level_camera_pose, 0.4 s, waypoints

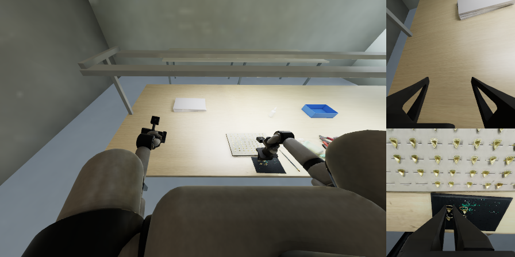R 430 655 369, 0 100 9, 100 0 3, 13. L -228 536 470, -12 66 74, 97 22 -3, 89. Base. Camera 680, 0 72 70, 100 -1 0
R607664342500600509600500503013 L443634368488566574597522497089 B500500500

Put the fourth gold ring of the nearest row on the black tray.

R607663343500600510600500503023 L443634368487566574597522497089
